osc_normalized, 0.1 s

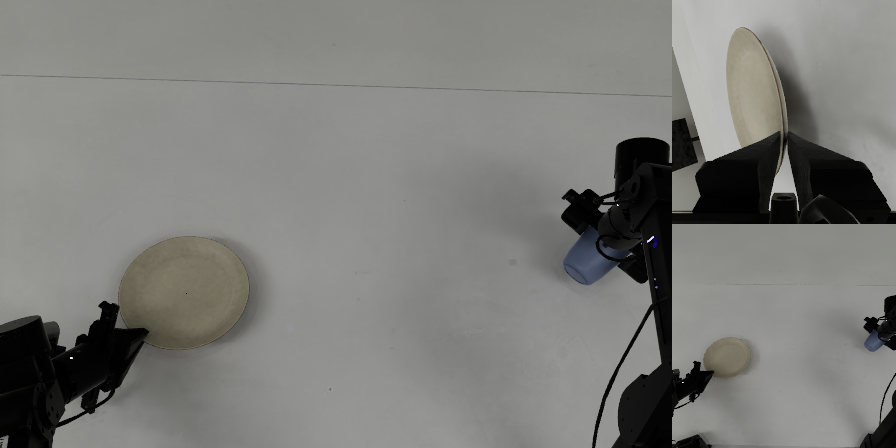R 419 -387 70, 23 -14 -96, 71 71 7, 68. L 263 280 56, 66 -42 -62, -53 31 -79, 6. Camera -34 6 883, 51 1 -86, 3 -100 1

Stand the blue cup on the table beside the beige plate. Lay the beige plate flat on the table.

[0.003, 0.004, 0.002, -0.002, -0.006, 0.002, 0.39, 0.000, -0.003, 0.000, 0.000, 0.000, 0.000, 1.00]
